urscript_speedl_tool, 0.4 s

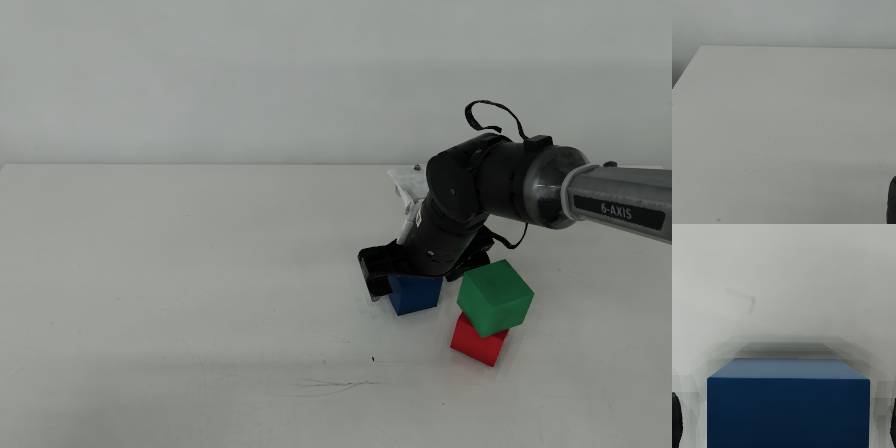R 98 499 428, -9 95 30, 95 -1 30, 88. L -281 371 161, -9 26 96, 100 1 9, 89. Camera 525, 1 69 72, 100 -2 0

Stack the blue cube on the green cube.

speedl(in_tool([-0.001, 0.001, 0.001, -0.01, 0.03, 0.00]), a=5) # right
rq_move(121) # right
speedl(in_tool([0.000, 0.000, 0.000, 0.00, 0.00, 0.00]), a=5) # left
rq_move(0) # left
